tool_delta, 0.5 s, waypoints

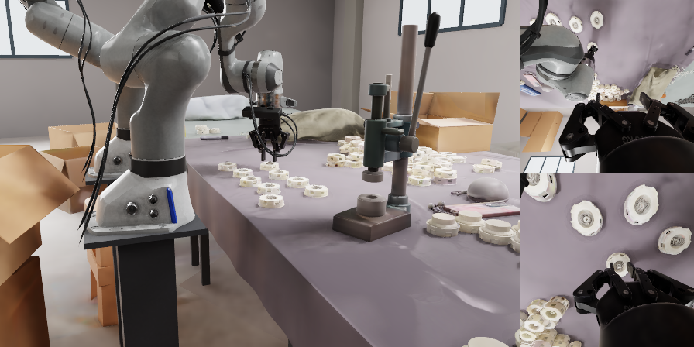R 29 296 1485, -1 100 0, -92 -1 39, 36. L -78 -82 1580, 48 86 17, -33 0 94, 88. Camera 335, 0 23 97, 100 0 0

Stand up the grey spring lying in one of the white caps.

R494502512500500500496
